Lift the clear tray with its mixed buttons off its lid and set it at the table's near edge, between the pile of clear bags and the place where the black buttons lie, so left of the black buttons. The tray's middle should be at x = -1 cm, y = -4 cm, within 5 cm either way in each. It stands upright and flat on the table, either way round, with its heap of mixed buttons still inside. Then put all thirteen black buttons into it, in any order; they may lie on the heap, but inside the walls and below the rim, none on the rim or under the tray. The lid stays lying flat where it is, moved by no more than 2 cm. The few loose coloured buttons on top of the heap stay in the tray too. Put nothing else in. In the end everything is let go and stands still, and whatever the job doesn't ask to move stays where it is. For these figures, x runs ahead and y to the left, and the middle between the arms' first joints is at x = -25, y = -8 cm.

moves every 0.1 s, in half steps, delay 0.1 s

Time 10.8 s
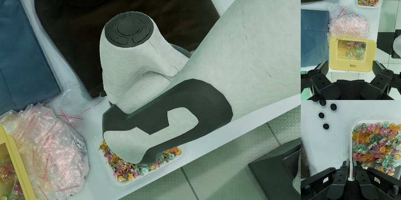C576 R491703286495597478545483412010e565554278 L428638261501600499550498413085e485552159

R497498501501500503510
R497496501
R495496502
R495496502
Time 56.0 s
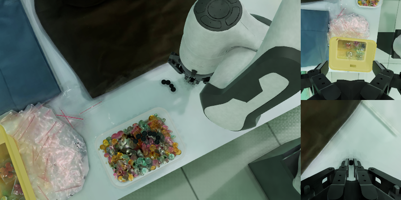C576 R528710315500600500592500462009e575551285 L428638261501600499550498413085e485552159

R480422463501490498491
R461420432500482500491
R449428408498478499491
R442446391498472499491
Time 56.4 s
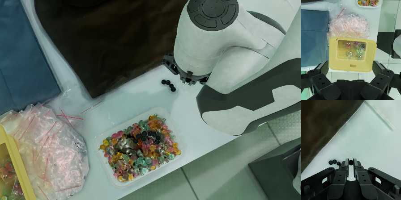C576 R523701310500600501594500466009e581547277 L428638261501600499550498413085e485552159

R442462387498470499491
R440480386499470497491
R437492387497470497491
R435506393497472497491
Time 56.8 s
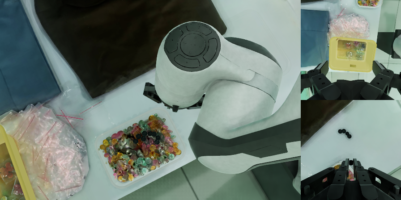C576 R514695294499600501598501482009e585545269 L428638261501600499550498413085e485552159

R432514400497472497491
R441528418498474495491
R449540436498474495491
R463544461496478494491
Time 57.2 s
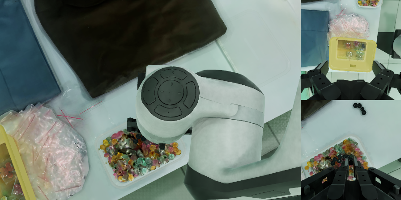C576 R507695279498600502600502498009e582546267 L428638261501600499550498413085e485552159

R472544479495482496491
R476534489496488499491
R479526494496492499491
R480518497498494499491
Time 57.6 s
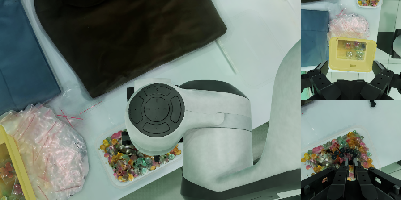C576 R505699276500600501600500506009e577548269 L428638261501600499550498413085e485552159

R479514499
R481512499
R483512500
R485512499
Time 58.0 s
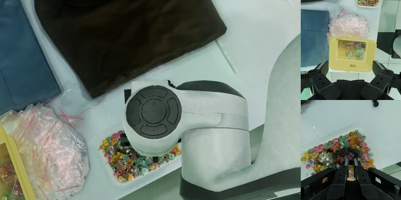C576 R504700275500600502600500508009e576548270 L428638261501600499550498413085e485552159

R489510500
R493506502
R497502501
hold
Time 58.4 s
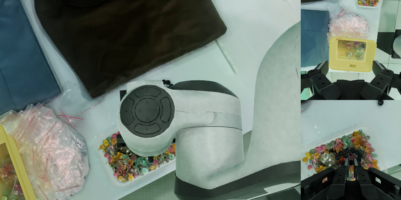C576 R503701275501600500600499509009e573549271 L428638261501600499550498413085e485552159

hold
R503496499
R503496499
R503496499
R503496499
R503496499
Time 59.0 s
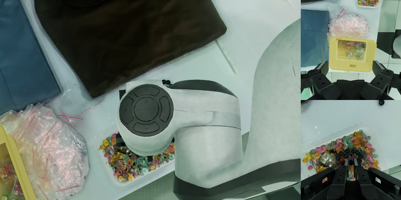C576 R502702275501600500600499509009e573549272 L428638261501600499550498413085e485552159

R502496501
R504496501
R504496501
R504496501
R504496501
R504498500
R504500500
R504500500
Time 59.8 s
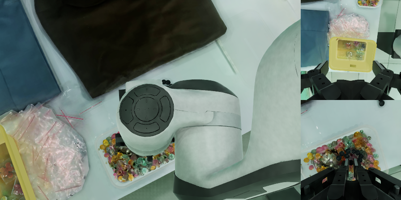C576 R502701276500600501600500509009e573549272 L428638261501600499550498413085e485552159

hold
hold
hold
hold
R501482503498496499515
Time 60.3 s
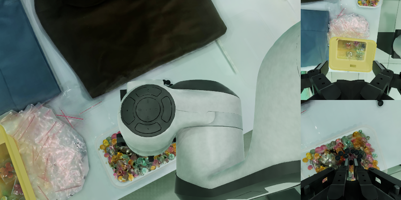C576 R503701276500600501600500509009e574549271 L428638261501600499550498413085e485552159

R502462505498490499515
R513442535498482499514
R526426563500476500506
R541438596500470500500
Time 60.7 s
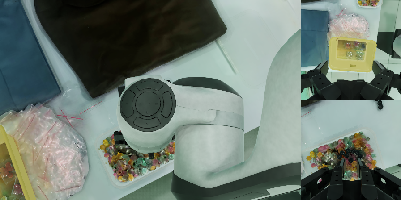C576 R502697277500600500599500512024e577548270 L428638261501600499550498413085e485552159

R554456618501468498500
R562492627499466497500
R564524626497464497500
R554558607495464496500
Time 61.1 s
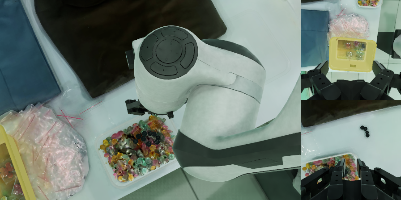C576 R509690295499600502596500526024e586545268 L428638261501600499550498413085e485552159

R540584589496464499500
R521596559496464499500
R508602537496466499500
R498586518496468499500
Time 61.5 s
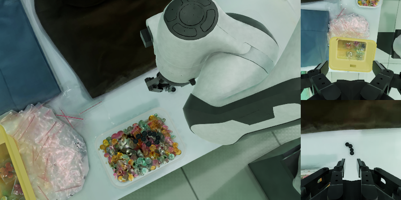C576 R517698308500600502591499541024e582547275 L428638261501600499550498413085e485552159

R491566514496472500500
R484548513497480501500
R484534515497486501500
R486528516500492500500
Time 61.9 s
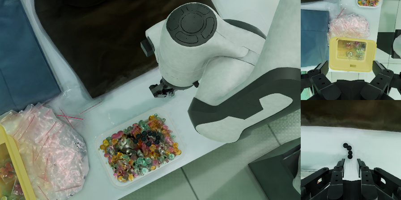C576 R518706308500600500586499550024e575550282 L428638261501600499550498413085e485552159

R487526517500494500500
R487524517
R487524512
R486522510
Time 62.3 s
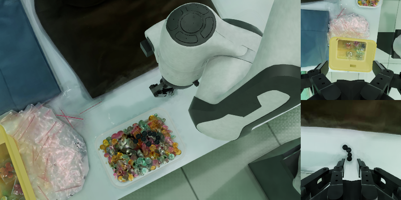C576 R518708309500600501586499552024e574551283 L428638261501600499550498413085e485552159

R486522510
R486522508
R489522507
R489520507
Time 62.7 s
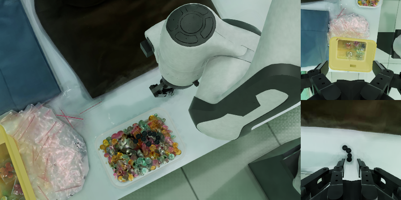C576 R518708309500600501585499552024e573551284 L428638261501600499550498413085e485552159

R488518508
R488518508
R486516508
R486516508
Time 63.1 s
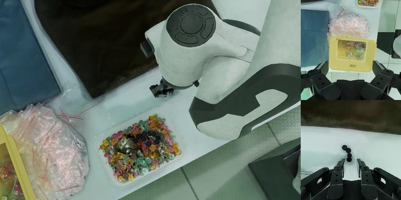C576 R518709309500600501585499552024e573552284 L428638261501600499550498413085e485552159

R489516507
R492512505
R495508502
R497502501
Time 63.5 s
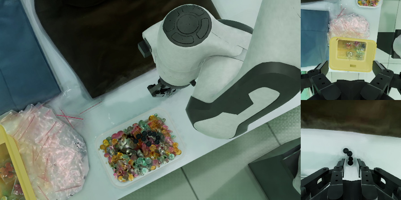C576 R517711309500600500585499553024e571553285 L428638261501600499550498413085e485552159

hold
R500496500
R502496501
R502496501
R502496501
R502496501
R502496501
R502496501
R502496501
R502496501
R502496501
R502496501
R503498499
R504498500
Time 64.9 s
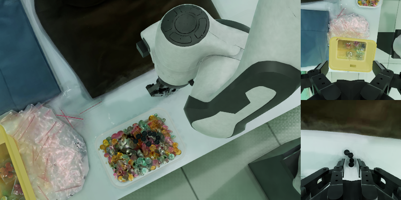C576 R516711310500600500585500553024e570553286 L428638261501600499550498413085e485552159

R504500500
R505500498
R505500498498500499476
R505500498498500499476
R503500499500500500480
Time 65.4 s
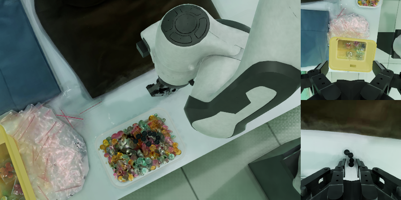C576 R516711310500600500585500553016e570553286 L428638261501600499550498413085e485552159

R503498499500500500488
R501500498500500500491
R501500498500500500491
R498500499500500500491
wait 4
R498482499
R498464499
R492436488
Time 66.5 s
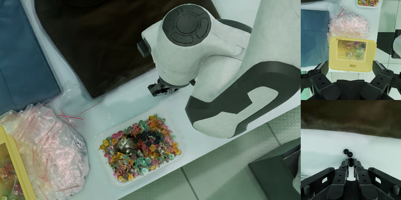C576 R516710310500600501584500553009e571552285 L428638261501600499550498413085e485552159

R487414476498502499491
R472408449
R459412427499504497491
R447432408501504498491
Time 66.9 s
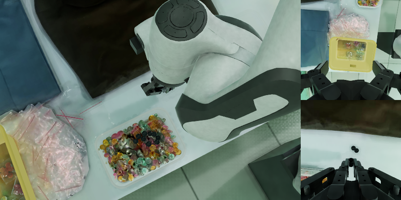C576 R512700306499600500585501553009e577549278 L428638261501600499550498413085e485552159

R436452395499508497491
R428474390499510497491
R421492390497512497491
R423514397497512497491
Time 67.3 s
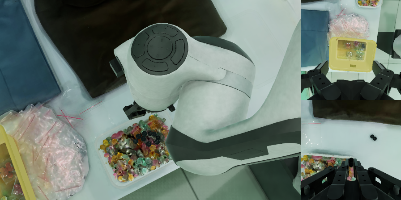C576 R503692292498600502585500553009e581546271 L428638261501600499550498413085e485552159

R424532406497510497491
R437552428496510494491
R450564445496510494491
R462562469495510496491
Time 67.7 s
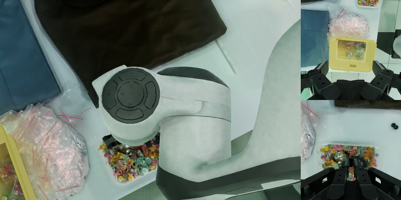C576 R495693279498600502586500550009e576548271 L428638261501600499550498413085e485552159

R470554483496510499491
R477540494496508499491
R480526497498506499491
R480518497
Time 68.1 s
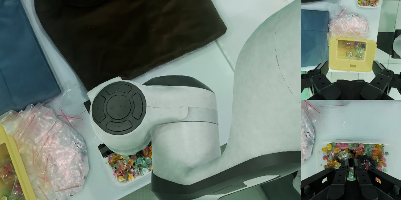C576 R493699276500600501588500548009e570551274 L428638261501600499550498413085e485552159

R482514498
R482514498
R484514496
R486514497
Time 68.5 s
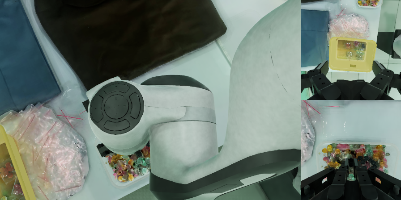C576 R492700276500600501588500548009e569551274 L428638261501600499550498413085e485552159

R488510498
R494506500
hold
hold
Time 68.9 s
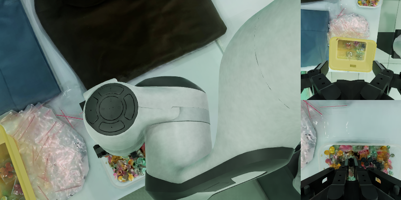C576 R491701276500600500589500546009e567552275 L428638261501600499550498413085e485552159

hold
R503496499
R503496499
R503496499
R502496501
R502496501
R502496501
R502496501
R502496501
R502496501
R502498501
R504498500
R504500500
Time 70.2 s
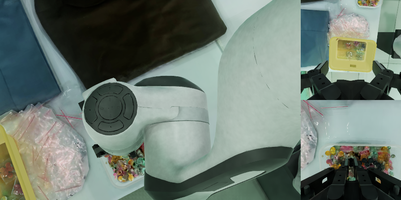C576 R490701276500600500589500546009e567552275 L428638261501600499550498413085e485552159

R504500500
R504500500
R508484503500492500515
R508468507500484500515
R521454531500472500514
R533444555499464497506
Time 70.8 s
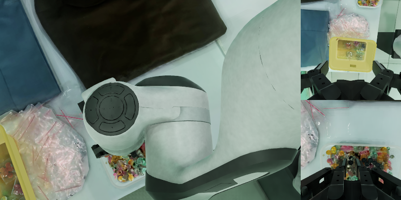C576 R490699276499600501587501550021e569551275 L428638261501600499550498413085e485552159

R552452583499458497500
R565462601499454497500
R572482605499450497500
R576498607498448495500
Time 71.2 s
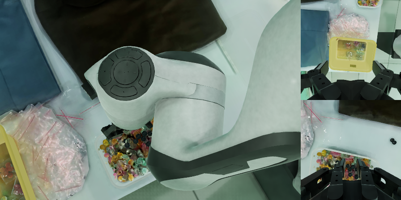C576 R496693288498600501575500566024e576548273 L428638261501600499550498413085e485552159

R573518602498446495500
R568532600497446497500
R555550587496448499500
R544566578496448500500
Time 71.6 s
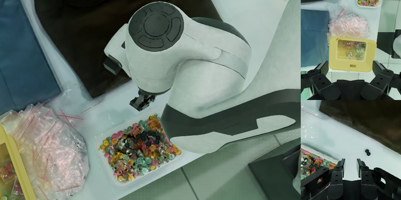C576 R506694304500600502556498583024e580547275 L428638261501600499550498413085e485552159

R529578555496450500500
R516582538496452500500
R505572521496458500500
R498560512496462500500
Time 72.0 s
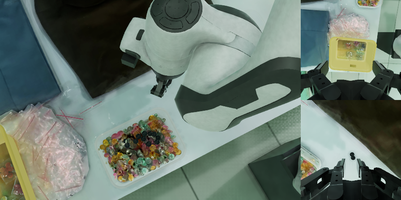C576 R512702312500600502536498593024e577550282 L428638261501600499550498413085e485552159

R493546508496474500500
R488534510496482500500
R487528512497490501500
R486524514497494501500
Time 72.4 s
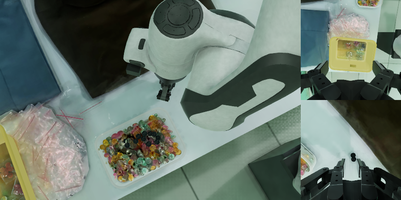C576 R513707312501600501525499597024e573552286 L428638261501600499550498413085e485552159

R488522515
R487522512
R488522510
R488522510
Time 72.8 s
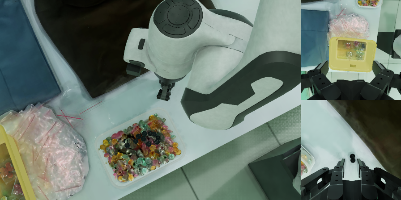C576 R513708312500600501524499597024e573552287 L428638261501600499550498413085e485552159

R488522508
R490522509
R488520508
R488518508
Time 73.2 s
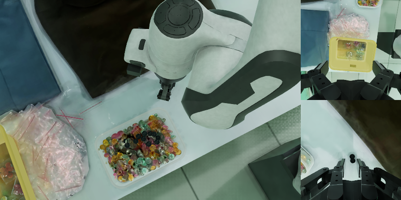C576 R513709312500600501524499597024e572553288 L428638261501600499550498413085e485552159

R488518508
R488516508
R489516507
R492512504
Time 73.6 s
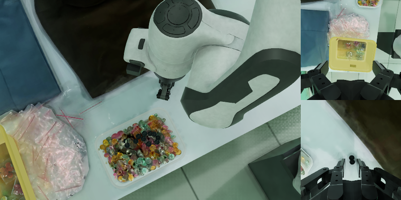C576 R513710313500600501524499597024e571554289 L428638261501600499550498413085e485552159

R495508502
hold
hold
R500496500
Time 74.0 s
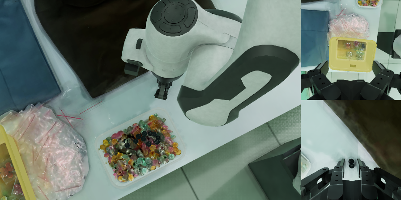C576 R512712313500600500523500597024e570555291 L428638261501600499550498413085e485552159

R500496500
R500496500500498500476
R500496500500498500476
R503496499500500500480
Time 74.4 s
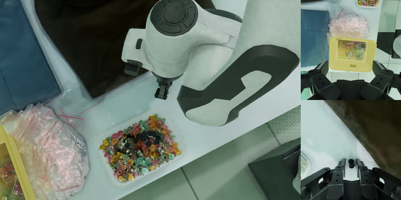C576 R512711313500600500522500598016e570555290 L428638261501600499550498413085e485552159

R504496506500502500488
R506496507500502500491
R505496504500502500491
R504496501500502500491
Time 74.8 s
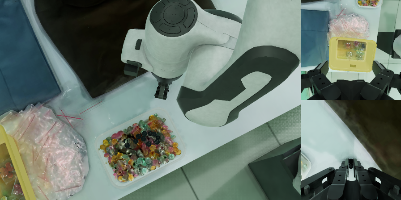C576 R512711313500600500522500598009e570555290 L428638261501600499550498413085e485552159

hold
R501498498
R501498496
R501498496
R501480496
R501462496
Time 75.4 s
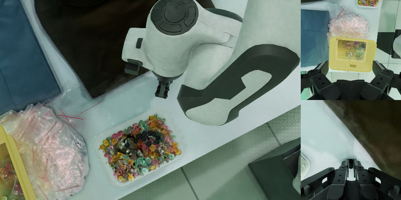C576 R512711314500600500522500597009e570555290 L428638261501600499550498413085e485552159

R496434482500510500491
R497412469501518498491
R493406438501530496491
R489410413501538496491
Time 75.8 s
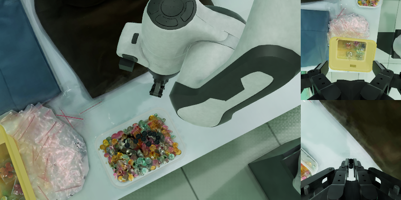C576 R509704312499600499528501596009e574552286 L428638261501600499550498413085e485552159

R487430391501548496491
R484448377501554496491
R482472370501558496491
R479488371501562496491
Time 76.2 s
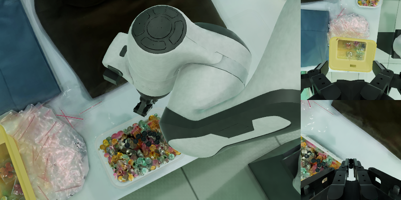C576 R503694297498600499548501588009e579548275 L428638261501600499550498413085e485552159

R480506380500562496491
R481518391500562496491
R486534416500558494491
R487546438500556496491
